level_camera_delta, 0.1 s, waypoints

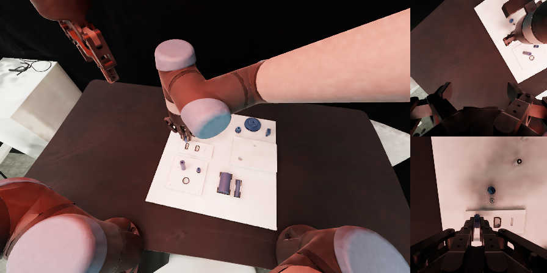R -52 487 297, 0 100 -1, 97 0 -23, 8. L -214 239 314, -1 100 2, 71 2 -70, 85. Camera 548, 2 85 52, 100 -2 0

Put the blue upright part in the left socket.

R500502486500497500492
